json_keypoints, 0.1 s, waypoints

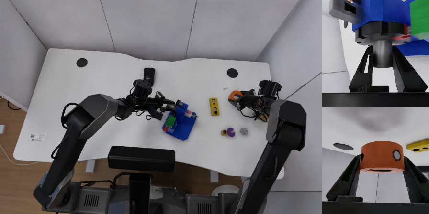R 487 -360 54, 54 36 -76, -64 76 -9, 60. L 395 -59 93, 22 -85 -49, -65 24 -72, 26. Camera 40 -35 947, 37 2 -93, 9 -100 1
{"right": {"points": [422.2, -402.8, 145.5, 512.0, -390.1, 57.4, 461.1, -329.1, 50.5]}, "left": {"points": [368.7, 42.7, 151.3, 379.9, -53.1, 76.2, 410.0, -64.4, 109.3]}}

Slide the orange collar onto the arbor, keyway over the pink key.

{"right": {"points": [394.7, -399.6, 148.3, 492.8, -365.6, 78.9, 441.3, -323.2, 61.2]}, "left": {"points": [368.4, 42.5, 151.7, 383.9, -55.1, 81.5, 406.0, -63.1, 105.7]}}
